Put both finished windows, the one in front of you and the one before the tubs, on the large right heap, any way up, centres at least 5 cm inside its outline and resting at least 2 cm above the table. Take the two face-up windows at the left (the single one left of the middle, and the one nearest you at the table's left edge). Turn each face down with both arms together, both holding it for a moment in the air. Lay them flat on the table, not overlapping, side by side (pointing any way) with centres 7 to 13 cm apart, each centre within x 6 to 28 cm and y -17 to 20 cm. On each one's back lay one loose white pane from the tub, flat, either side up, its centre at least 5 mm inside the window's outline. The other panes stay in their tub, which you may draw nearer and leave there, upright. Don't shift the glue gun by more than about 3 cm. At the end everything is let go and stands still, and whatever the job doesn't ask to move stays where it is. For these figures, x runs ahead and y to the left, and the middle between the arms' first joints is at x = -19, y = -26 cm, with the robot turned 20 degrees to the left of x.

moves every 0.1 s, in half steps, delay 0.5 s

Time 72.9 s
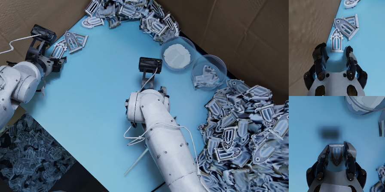C572 R508755337507588547599498489048e535682235 L426751369519571568592511463059e384681256

L500508500
L500500500
L500500500
hold
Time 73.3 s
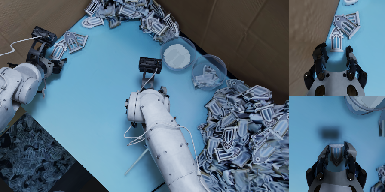C572 R508755337507588547599498489048e535682235 L426752369518571568592511463059e385682256

hold
hold
hold
R500500500500500500517 L499500498502500499460
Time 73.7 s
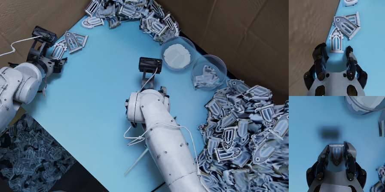C572 R508755337507588547599498489048e535682235 L426752369519571568592511463059e385682256

R500500500500500500517 L500500500502500499460
R500500500500500500514 L499502498500500500460
L499502498500500500460
L499502498500500500460
L499502498500500500460
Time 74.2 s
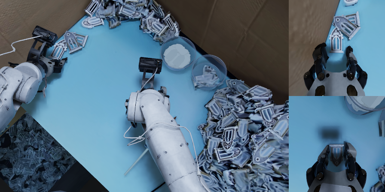C572 R508755337507588547599498489049e535682235 L426752370519571568592511463047e385682256

hold
R499488503 L496502491496500502490
R498478501 L493502483493500503490
R502464504 L486502471
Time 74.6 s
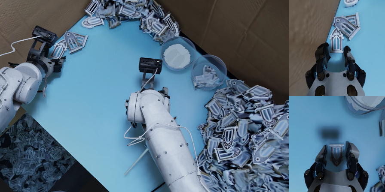C572 R508755337507588547599498489063e535683235 L426752370519570568592511463046e385682256

R502460506 L482500462
R502458506 L487486462502500499490
R500458506 L493470466
R502458506 L501450480504500498490
R502456506 L506440489506500498490
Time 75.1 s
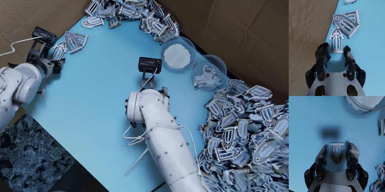C572 R508752336507588546599498489063e536682235 L425752366518573566592511463046e383681254

R502472506 L506460498
R500488506 L501484502
R501496502 L500494504
R501496502 L500492504
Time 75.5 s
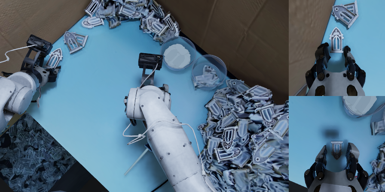C572 R508745336507588546599498489063e539682236 L423748359518573566592511463046e378679249

R501496502 L500492504
R502498504 L500492506
L500496504
L502496504
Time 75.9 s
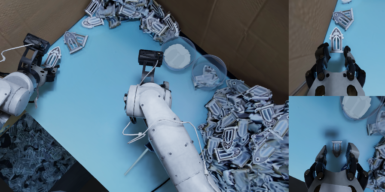C572 R508742336507588547599498489063e540681236 L424744358519572567592511463046e375678247

hold
hold
hold
hold
hold
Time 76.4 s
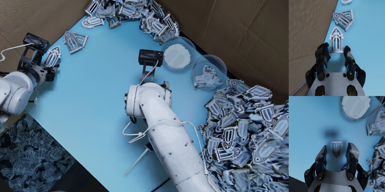C572 R508741337507588547599498489063e541682236 L424743359519571568592511463046e375677247

hold
R498492494504500509500 L513486490498500490490
R494486492507502521500 L525474481494502481490
R497486486508504529500 L534464473491502473490
R494484485509504533500 L537460470489502468490
R493482483509504533500 L543458467488502466490
R494482481507504534500 L541460468489502468490
R494482481508504536500 L546462466488502466490
R495482483510504535500 L546466464486502467490
R495482483509504533500 L546470464488502466490
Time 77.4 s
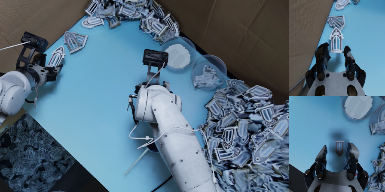C572 R506737336492584553598517488063e544687230 L431736354534570563592490462046e373677244

R495482483509504533500 L548470463488502466490
R495482483509504533500 L549474460488502466490
R495484483507504534500 L549474462488502466490e525526470
R495482483507504534500 L550480460488502466490e528528469
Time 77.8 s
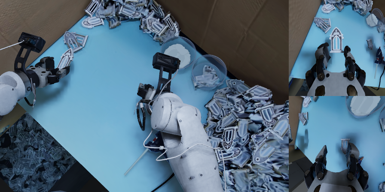C572 R504732333475577558591539488063e547692222 L439729349549566558587468463046e373677241

R497482482507504534500 L553480461488502466490
R495482483507504534500 L552484459486502467490
R495482483510504535500 L553482461488502466490
R493480483510504535500 L554484458488502466490
